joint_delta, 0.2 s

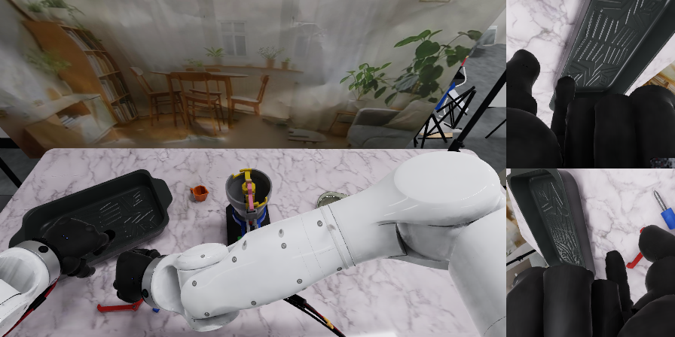R joints -13 -84 -25 -100 -58 11 21, 310 196 131, 21 -4 -98, -30 -95 -3, 27, tips -18 -130 186, -3 -169 195, -24 -135 99, -2 -129 88, 10 -129 84. L joints 42 3 -2 -129 45 26 -14, 345 325 146, -5 -6 -100, 100 7 -5, 26, tips -15 137 198, -2 167 188, -23 135 90, -9 132 79, 7 126 76. Camera 96 -11 705, 68 0 -73, 0 -100 1

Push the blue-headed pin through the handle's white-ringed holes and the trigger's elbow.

R455470486539497527502503t500500500i500500500r500500500 L531527536504523527556499t500500500
